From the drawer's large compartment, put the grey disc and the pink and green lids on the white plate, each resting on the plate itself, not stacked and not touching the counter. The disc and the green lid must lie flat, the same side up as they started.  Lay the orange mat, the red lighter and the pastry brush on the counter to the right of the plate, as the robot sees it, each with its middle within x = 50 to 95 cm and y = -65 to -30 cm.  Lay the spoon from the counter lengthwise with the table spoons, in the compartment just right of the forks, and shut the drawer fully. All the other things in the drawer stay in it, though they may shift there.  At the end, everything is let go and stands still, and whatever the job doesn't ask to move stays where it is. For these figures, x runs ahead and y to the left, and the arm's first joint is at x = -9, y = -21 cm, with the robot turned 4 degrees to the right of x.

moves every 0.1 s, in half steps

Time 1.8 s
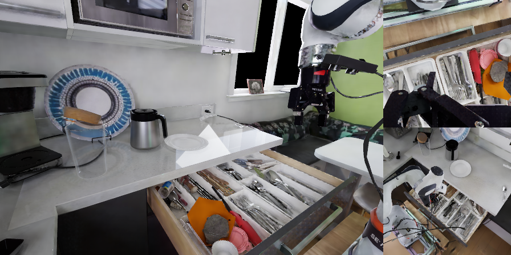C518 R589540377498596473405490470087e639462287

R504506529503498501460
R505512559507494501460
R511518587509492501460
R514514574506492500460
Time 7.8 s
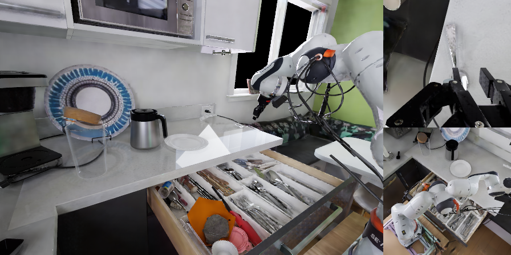C518 R607574541488592538434521428032e611494398

R498518562507490506500
R496524547505492507500
R495526535502492506500
R495528528502492506500
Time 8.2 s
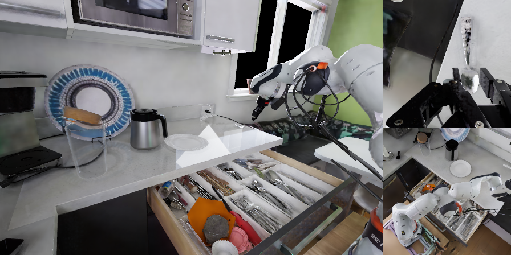C518 R608577547487591540435523427032e613503402

R495528524502492504500
R495526519500492504500
R496522517500494504500
R496520517500494504500
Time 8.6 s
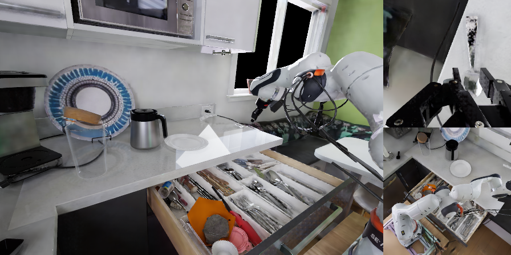C518 R608580550486590541436523426032e613509404

R498520516500494506500
R497518512500494504500
R498514510500494504500
R496510506500494504500
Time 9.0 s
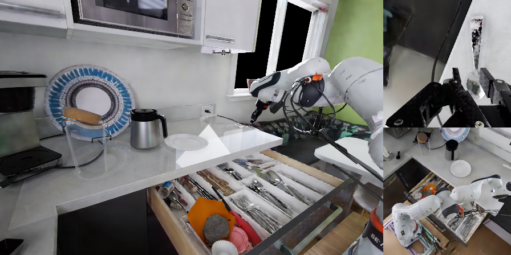C518 R608582551486590541437524426032e614513405

R494506502500494504500
R496504500500494504500
R496504500500496504500
R496504500500496504500
R496504500
R496504500
R496504500
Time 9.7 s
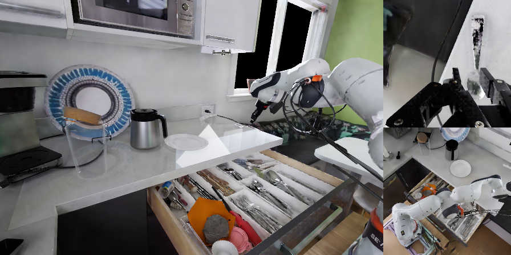C518 R608582552485590541437524426032e614514405

R497504499
R497504499
R499504498
R499504498
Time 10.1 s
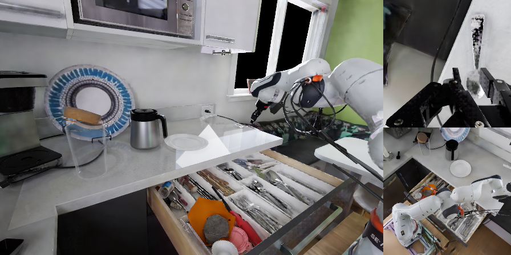C518 R607582552484590541437523426032e614514405

R497504499
R497504499
R499504498
hold
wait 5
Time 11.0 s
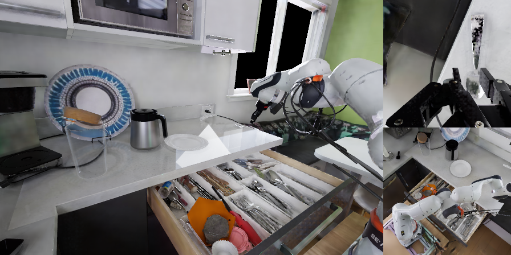C518 R607583552483590541438523425032e615514405

hold
hold
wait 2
R493516499497502499500
R488530498
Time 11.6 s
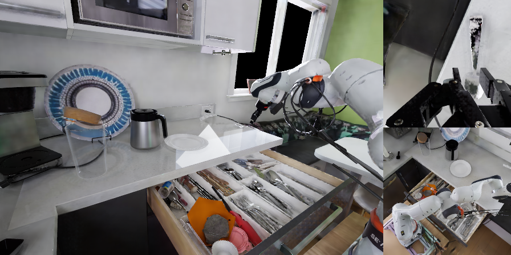C518 R607584551483590540438522425032e615514405

R487538499498504496500
R487540501
R491534504
R494526507503506497500
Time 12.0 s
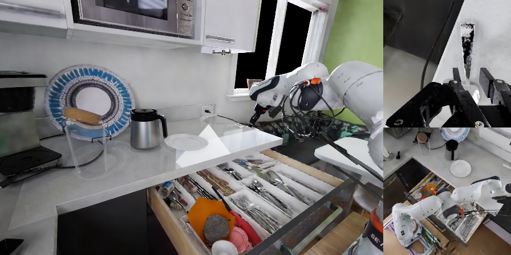C518 R605590550483591538438520424032e614517406

R498516510503506497500
R498514512503506497500
R498514512505506496500
R500516511503506497500
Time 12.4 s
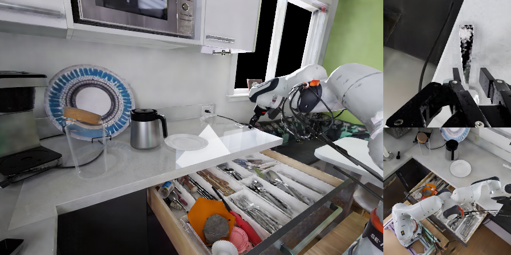C518 R605592550483591538439520424032e614518406

R502518510503506497500
R500514511506506498500
R502508510506506498500
R502502510506506498500
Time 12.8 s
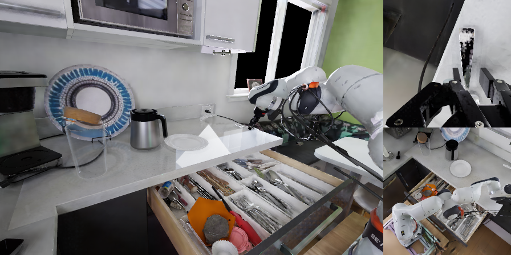C518 R605594550483591538438521424032e614520406

R500502506503506497500
R500502506503506497500
R500502506503506497500
R500502506503506497500
R500502506503506497500
R500502506503506497500
R500502506503506497500
R502502504
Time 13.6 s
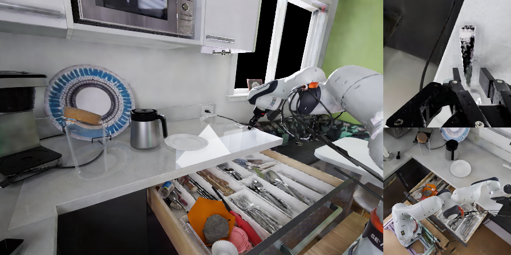C518 R604594551483590540437521425032e614520406

R503502501
R506502500
R508502499
R508502499
R508502499
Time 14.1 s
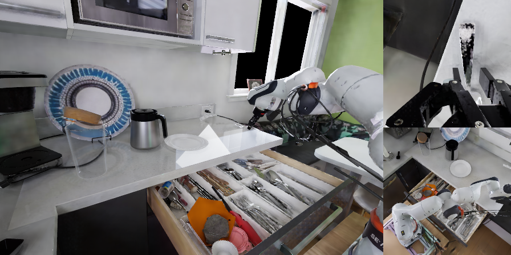C518 R604594551483590540437522426032e613520406

R508502499
R508502499
R508502499
R508502499
R506502500
R506502500
R506502498
R506502498
R506502498
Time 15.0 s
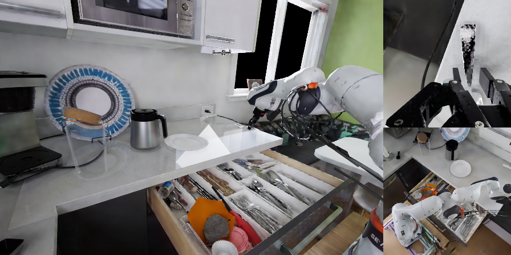C518 R605594551484590540437522426032e613520406

R504502498499500498468
R504502498499500498468
R504502498499500498471
R504500498499500498481
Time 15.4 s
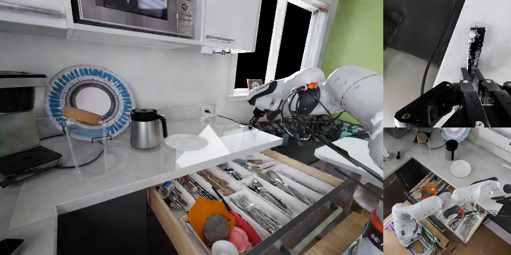C518 R605594551485590540437522426011e613520406

R502500499499500498489
R501500497500500500490
R499500498500500500490
hold
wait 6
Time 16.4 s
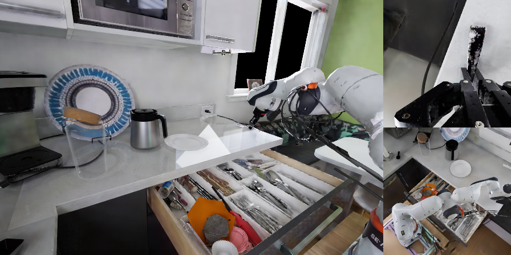C518 R605594551485590541437523426010e613520406

hold
R500472489
R500444480
R498422455496502500490
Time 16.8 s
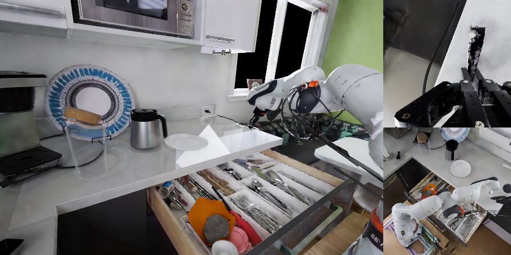C518 R605592551485590541436524426010e613517406

R496406430494502500490
R494426403491504499490
R491450382489506500490
R488474368487508499490
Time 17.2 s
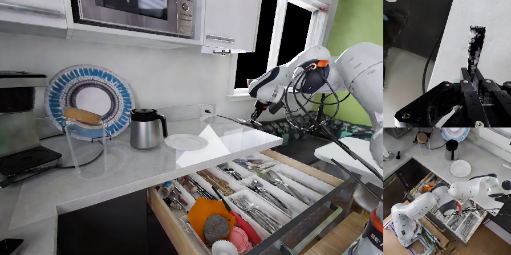C518 R605582543487591540435523427010e611500401

R489490387489508500490
R489494387489508500490
R489494387491508499490
R489492381491508499490
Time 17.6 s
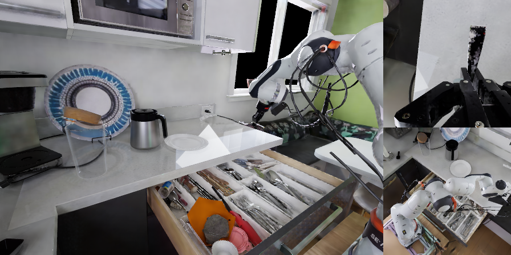C518 R604583529489593536432520429010e608486393

R489488403494506500490
R487486401494506500490
R488484399494508500490
R486486391493508499490
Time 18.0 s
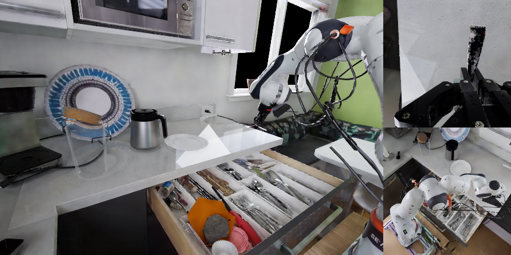C518 R603583516491594534429518431010e606477386

R486484410493506499490
R483482409496506500490
R485482409496506500490
R484484400496508500490
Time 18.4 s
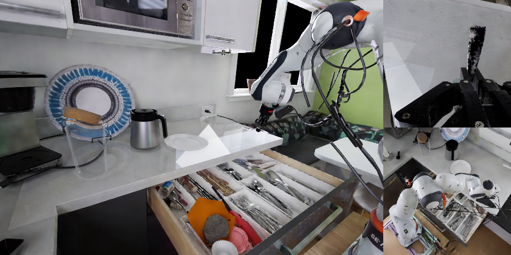C518 R601584504493595531427516434010e605470379

R487482417496506500490
R484482416496506500490
R485480413496506500490
R484482405496508500490
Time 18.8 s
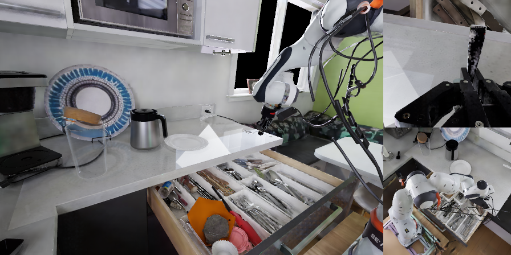C518 R600585491495596527424514436010e605464372

R485480424497506499490
R484478420497506499490
R483478418497506499490
R482478410496506500490
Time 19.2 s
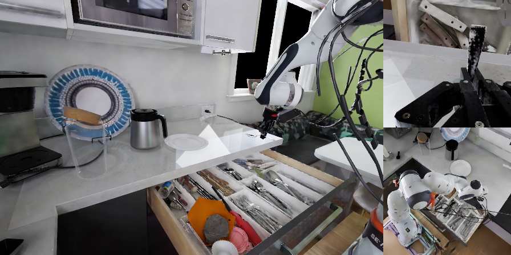C518 R599585478497597524422513439010e606460364

R483478429
R484478426498506501490
R485480424498506501490
R486484415497508499490
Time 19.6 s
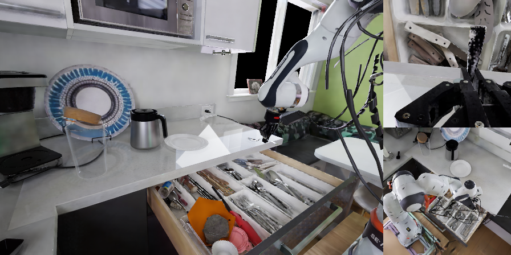C518 R598585468498598521420511441010e608456358

R485482433498506501490
R484486431498506501490
R486490430498506501490
R486494421498508501490
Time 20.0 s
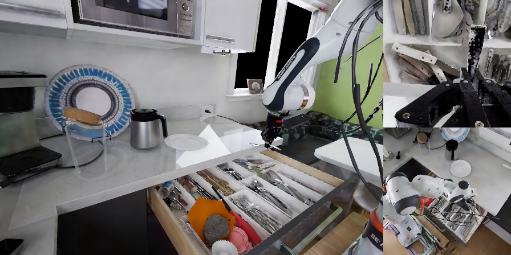C518 R596588453500598517418510444010e611453351

R488492440501506502490
R486496441
R486502441
R486510432
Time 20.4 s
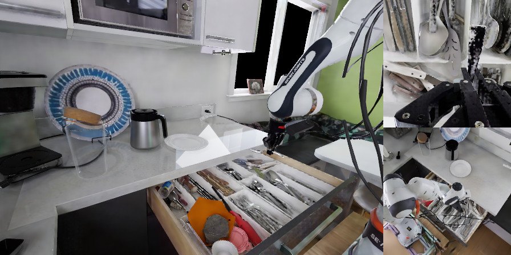C518 R595591442500599516416509446010e613451346

R486506447
R485512448
R483518451
R481528445
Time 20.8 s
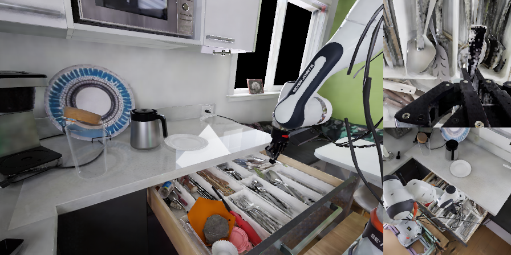C518 R594597431500599516416509446010e614451344

R483520459
R484526463
R486534467
R485546465
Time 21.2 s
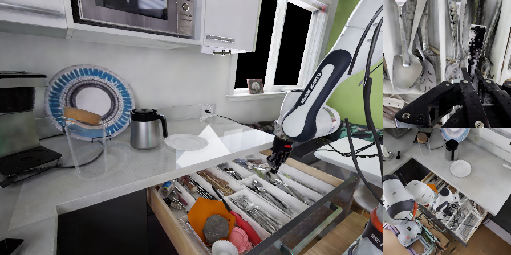C518 R593603421499599517416509446010e614451345

R490538481
R493550494
R497556508
R498560516
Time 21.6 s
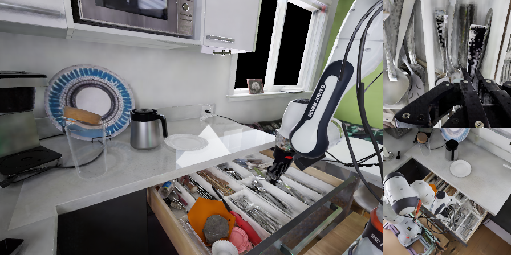C518 R591611415498599517416508446010e610453351

R500560522
R499556529
R498546536
R497538540
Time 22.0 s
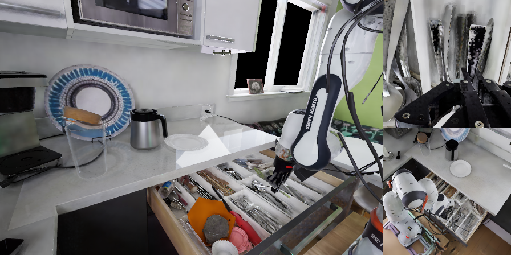C518 R592618412498599517416508446010e604457359

R495528544
R493524544
R492522542
R490520543
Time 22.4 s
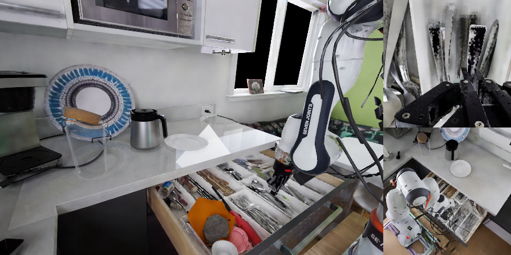C518 R592622413498599517416508446010e601460364

R491522541
R490522539
R491518536
R490514537
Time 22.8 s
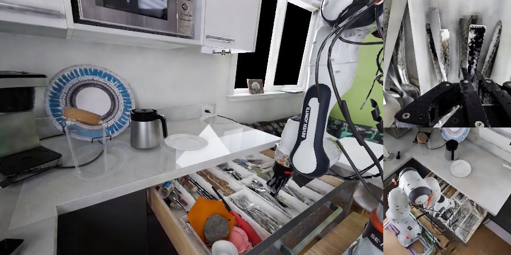C518 R593624413499598517416508446010e599462366

R490508537
R489508535
R489508535
R489506535
R491506534
R490506533
R490506533
R490506533
R490506533
R490506533
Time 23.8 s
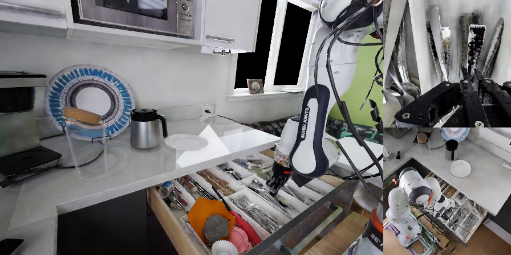C518 R592624414498598518416509446010e598463367

R491506530
R494506522
R498504512
R502502504
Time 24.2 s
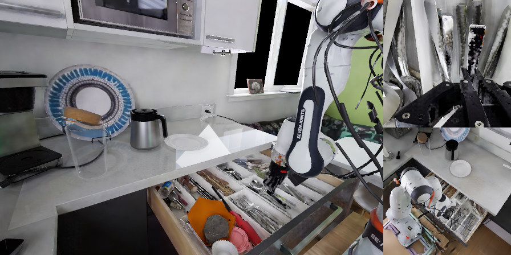C518 R591625418499598519417509446010e597464368

hold
hold
hold
R504500498497500497516
R502500499497500497516
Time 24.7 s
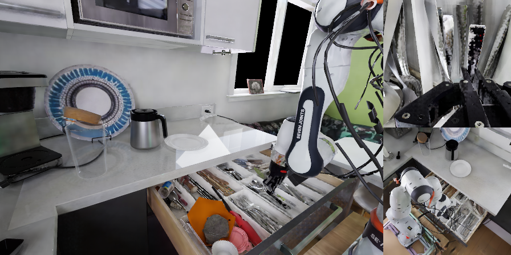C518 R591625418499598519417509445015e597464368

R504500498497500499515
R503496501500502500507
R503496503
R505496502
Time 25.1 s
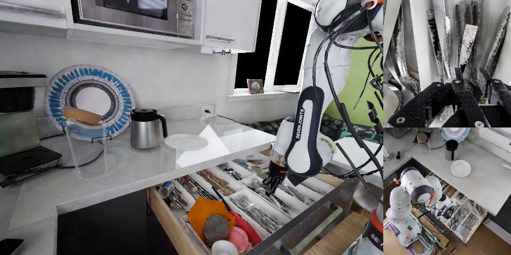C518 R591626417499598518417509445026e597464368

R505496502
R505496502
R505496502
R505496502
R505496502
R505496502
R503496501
R503496501
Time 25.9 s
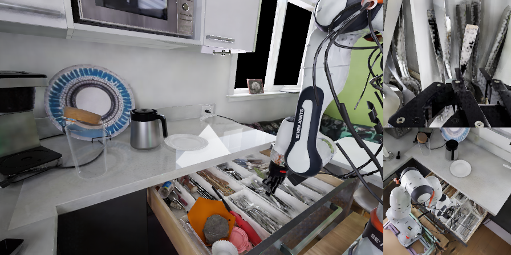C518 R591625418499598518416509446026e597464368

R503496501
R503496501
R503496501
R503496501
R503496501
R503496501
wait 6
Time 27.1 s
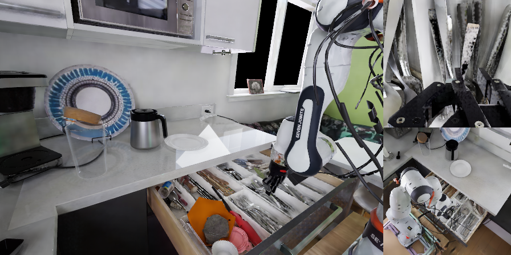C518 R591625418499598518416509447026e597464368

hold
hold
R500466496
R501432497
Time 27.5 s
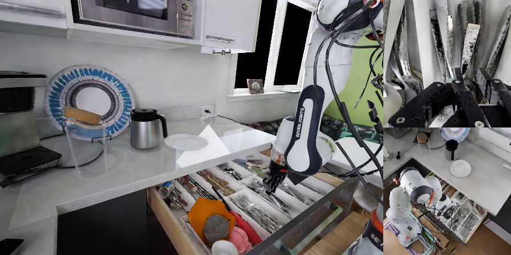C518 R591624418500598518416510446026e599462366

R496398495
R492376490
R466394466495496504509
R438418446490490508509
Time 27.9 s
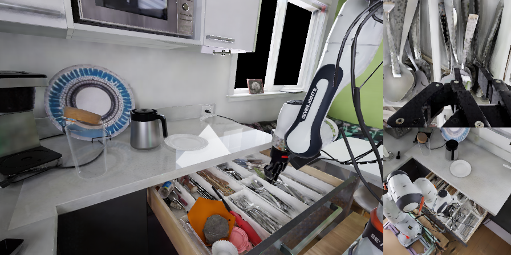C518 R591610419501599517417510446032e608454352

R422446433488488512507
R411470429486486513500
R408484432485488511500
R410492436484488509500
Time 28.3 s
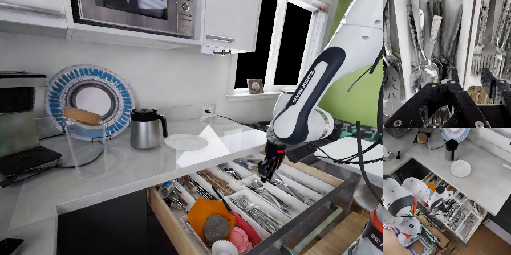C518 R579605409494599509420501440036e612450342

R431496455490490507500
R431498460490490507500
R427496461490492507500
R417496457489490509500
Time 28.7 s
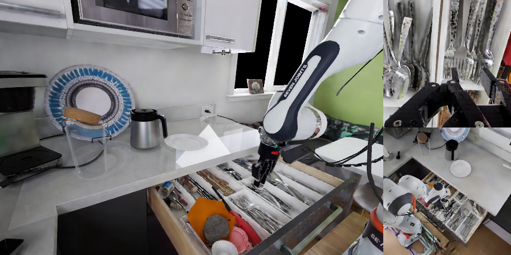C518 R569604401491600502423494436036e611450339

R428496469492492508500
R426496468492492506500
R423496467490492507500
R415496462488490507500
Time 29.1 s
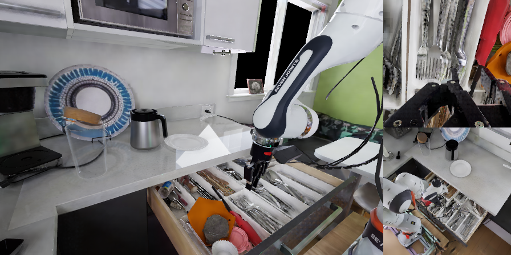C518 R559603394487599495427487433036e610450338

R428498474492494506500
R427500472492492506500
R424504469489492505500
R415506464487492505500
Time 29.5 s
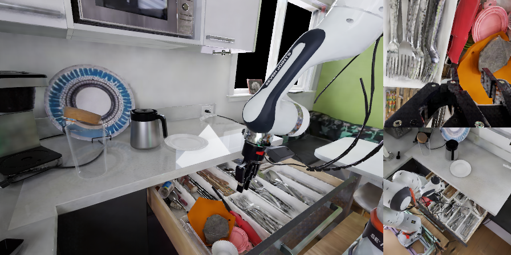C518 R549601387483598488431479430036e608450337

R431510475491494504500
R431524475491492504500
R433538476488490503500
R433544476488490503500
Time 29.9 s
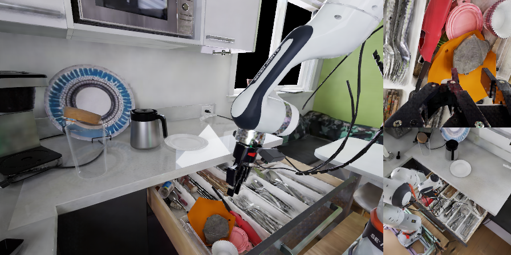C518 R539601381479596480436471429036e604451338

R445544488492492501500
R463554500495496498500
R480558509497498497500
R488560514
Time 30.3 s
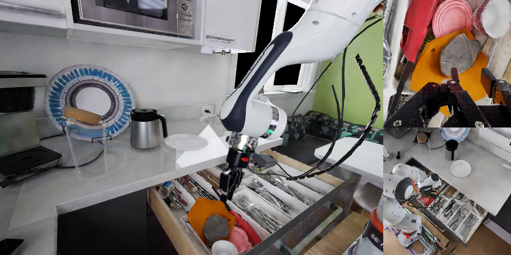C518 R534606378478594475440467428036e597453340

R493558514498500496500
R494554516
R495550515498500496500
R496546517
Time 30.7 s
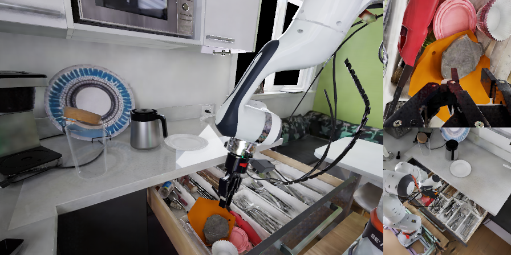C518 R534610377478594474441466427036e592455342

R499544518
R499542518501502497500
R498538516
R500532515
